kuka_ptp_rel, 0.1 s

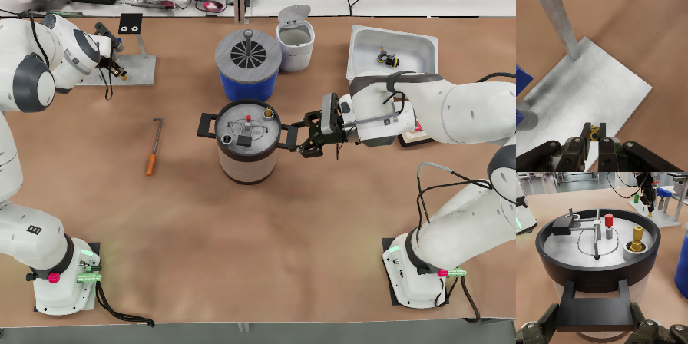R joints 41 -11 -3 -157 111 142 -141, 321 -153 190, 14 84 -53, 99 -16 0, 77. L joints -16 32 9 -113 -48 155 84, 673 431 61, 26 -31 -91, -76 -65 0, 13. Camera -288 -23 1250, 42 -2 -91, -2 -100 2

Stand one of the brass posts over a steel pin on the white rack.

R: GRIP(37.6)
L: PTP_REL {A1 0.20, A2 0.39, A3 -0.26, A4 0.15, A5 -0.26, A6 0.24, A7 0.30}
L: GRIP(0.0)
